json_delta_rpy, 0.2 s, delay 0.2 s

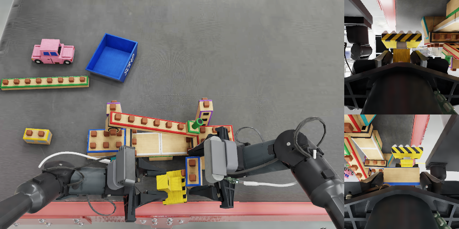R 207 -86 166, 7 72 -69, -100 3 -6, 63. L 197 -10 112, 3 -94 -34, 100 3 0, 31. Camera -6 -4 840, 46 -5 -88, -4 -100 3

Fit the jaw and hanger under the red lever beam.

{"right": {"position": {"x": 1.0, "y": 0.1, "z": 2.8}, "rotation": {"roll": 0.1, "pitch": -0.7, "yaw": 0.2}, "grip": 0.27}, "left": {"grip": 0.00}}
